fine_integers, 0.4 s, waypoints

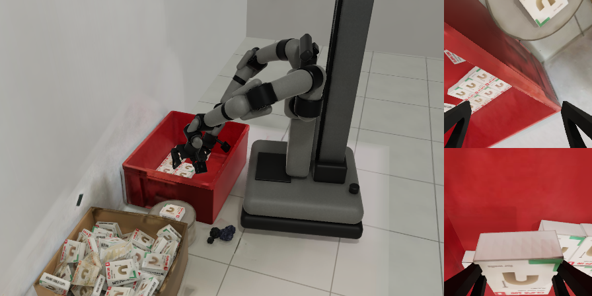R 424 -202 88, 30 -6 -95, 16 99 -1, 58. L 431 191 303, 38 -12 -92, 76 61 23, 85. Camera 93 1577 1354, 11 -82 -56, -99 -13 0
42355,-20162,8838,2247,28213,-557,5772,43135,19082,30258,12277,24434,909,8479

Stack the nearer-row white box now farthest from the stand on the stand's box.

42972,-15285,13871,-3893,27864,-1304,4376,42838,13974,31027,15532,21754,1006,8621
